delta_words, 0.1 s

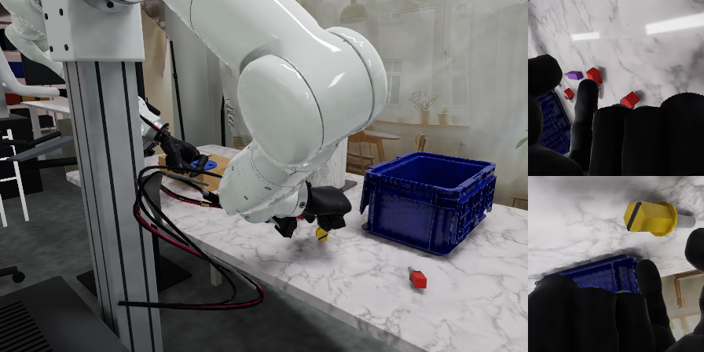R 129 320 743, 0 69 72, -100 1 0, 32, tips -19 -135 198, -7 -171 192, -30 -138 94, -13 -136 83, 2 -128 80. L -205 267 939, 27 32 -91, 63 65 42, 24, tips -32 151 184, -21 171 180, -29 139 86, -18 136 76, 1 130 70. Camera 371, 0 29 96, 100 0 0

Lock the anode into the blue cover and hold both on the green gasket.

R right 0 open 2t501499500i500501500 L left 22 down 4 away 7 tipnear 11 ccw 13 open 3t501501500i500499500
